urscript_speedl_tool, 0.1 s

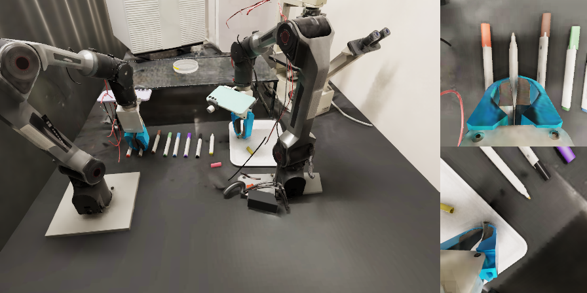R 74 556 764, 0 100 -2, -64 2 77, 9. L -276 556 694, -1 97 23, 100 0 3, 10. Camera 569, -1 62 78, 100 1 0

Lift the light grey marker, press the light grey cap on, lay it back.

speedl(in_tool([0.016, 0.000, -0.094, -0.12, 0.03, -0.04]), a=5) # right
rq_move(255) # right
speedl(in_tool([0.009, 0.020, -0.108, -0.08, -0.02, 0.01]), a=5) # left
rq_move(255) # left
